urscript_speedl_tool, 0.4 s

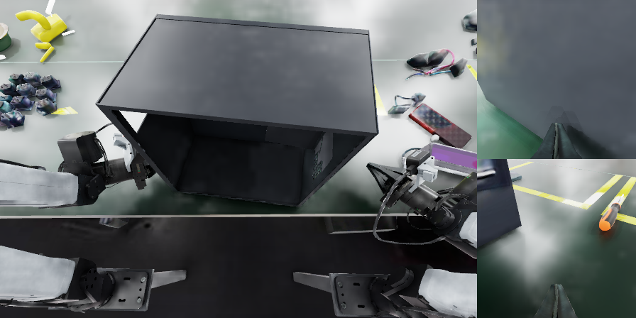R 345 490 222, -55 27 79, 82 2 57, 0. L -182 488 245, 89 26 38, 39 0 -92, 0. Camera 554, 0 89 45, 100 0 0

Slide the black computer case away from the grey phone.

speedl(in_tool([0.000, 0.000, 0.000, 0.00, 0.00, 0.00]), a=5) # right
rq_move(255) # right
speedl(in_tool([0.001, -0.001, 0.000, 0.01, 0.01, 0.01]), a=5) # left
rq_move(255) # left
